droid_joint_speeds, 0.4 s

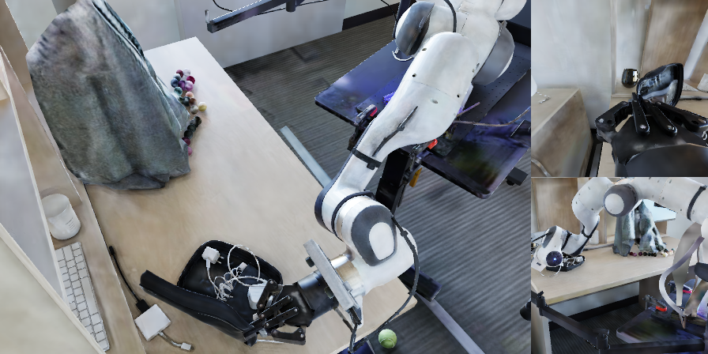R joints 21 68 -11 -64 -124 138 -34, 901 121 121, 94 -33 -11, -33 -94 4, 6. Camera 1096 345 877, -48 -45 -75, -68 73 0

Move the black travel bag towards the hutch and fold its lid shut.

[0.14, -0.17, -0.09, -0.48, -0.06, -0.40, 0.48, 0.66]
